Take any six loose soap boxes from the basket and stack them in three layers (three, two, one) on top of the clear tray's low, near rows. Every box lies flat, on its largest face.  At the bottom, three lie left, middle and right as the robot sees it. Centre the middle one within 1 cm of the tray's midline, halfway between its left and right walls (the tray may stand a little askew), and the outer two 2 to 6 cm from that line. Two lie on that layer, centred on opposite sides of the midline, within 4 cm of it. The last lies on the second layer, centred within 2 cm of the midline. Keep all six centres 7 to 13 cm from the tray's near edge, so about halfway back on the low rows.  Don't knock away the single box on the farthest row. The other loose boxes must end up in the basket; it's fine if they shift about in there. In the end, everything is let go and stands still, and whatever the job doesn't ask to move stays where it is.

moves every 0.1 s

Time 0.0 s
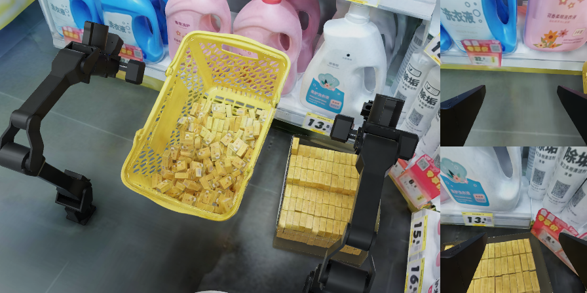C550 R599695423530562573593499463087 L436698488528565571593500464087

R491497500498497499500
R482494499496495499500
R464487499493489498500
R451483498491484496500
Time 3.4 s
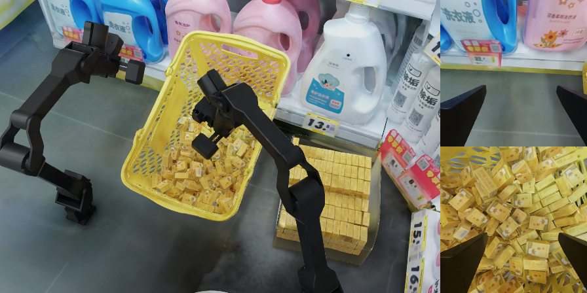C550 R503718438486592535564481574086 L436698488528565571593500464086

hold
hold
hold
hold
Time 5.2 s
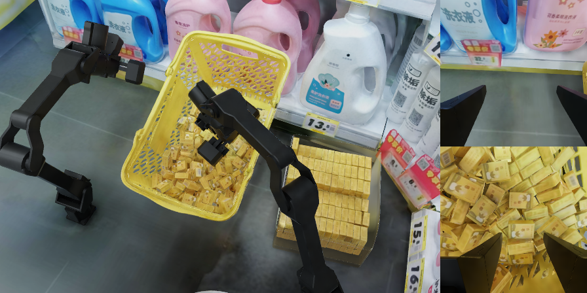C550 R514723438517590539567460562050 L436698488528565571593500464086

R503518507
R502514506
R501511505
R501508503
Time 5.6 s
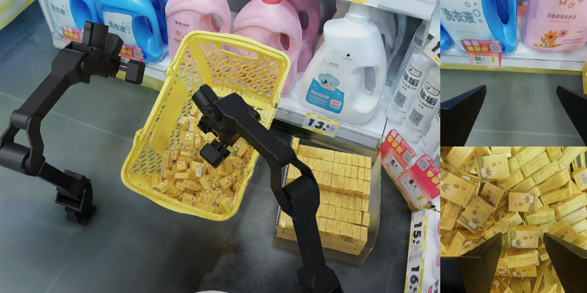C550 R515729441517590539567460562050 L436698488528565571593500464086

R502507503
R501504502
R500502501
R500501500499500500482
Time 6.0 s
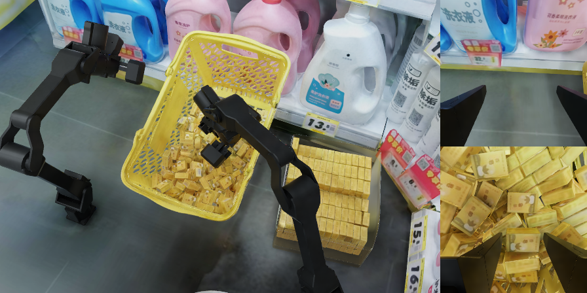C550 R516730441517590539567460562045 L436698488528565571593500464086

R500501500499500500482
R500500500500499500493
hold
R500495498500500500495
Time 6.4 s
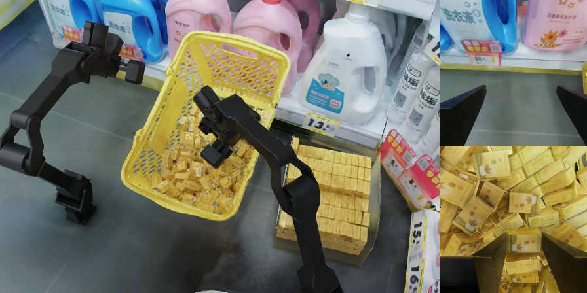C550 R515730441517591539566460563037 L436698488528565571593500464086

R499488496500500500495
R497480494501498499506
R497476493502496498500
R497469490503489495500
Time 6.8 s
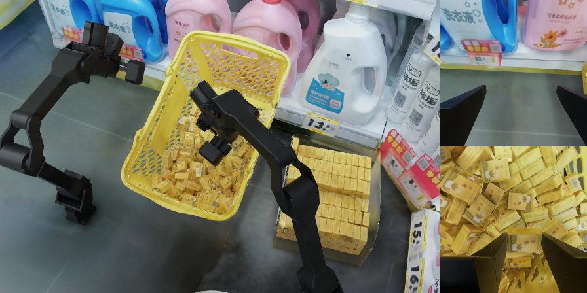C550 R514722439517590541563458565037 L436698488528565571593500464086

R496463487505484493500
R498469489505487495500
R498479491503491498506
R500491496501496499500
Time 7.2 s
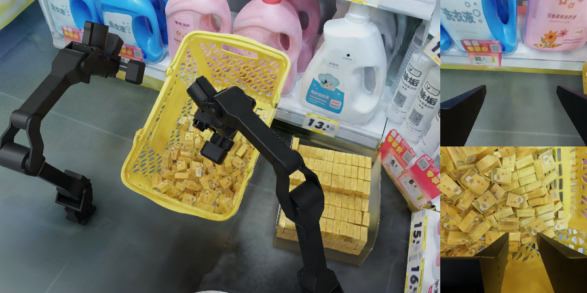C550 R513711435515587548549452572032 L436698488528565571593500464086

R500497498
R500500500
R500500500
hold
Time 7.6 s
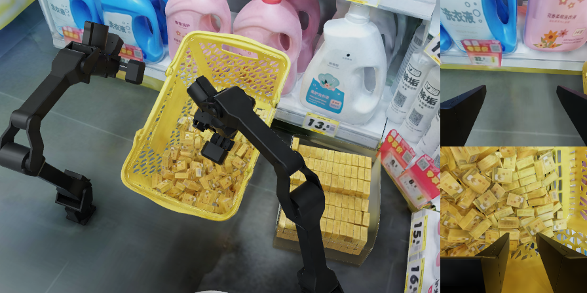C550 R513711435515586548548451573032 L436698488528565571593500464086

hold
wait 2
R496503501498497502509
R491505501495493503509
R483511503491486507505
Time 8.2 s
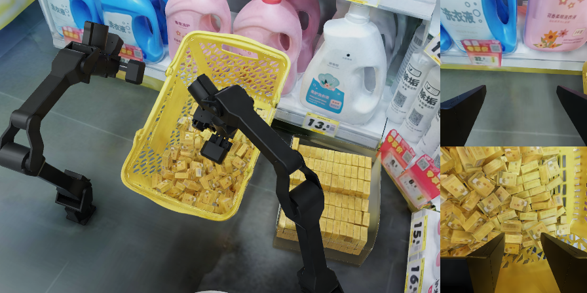C550 R511712435509589545545456578043 L436698488528565571593500464086

R476515504488480509500
R471520504486475513500
R468522504486472515500
R473521503488474515500
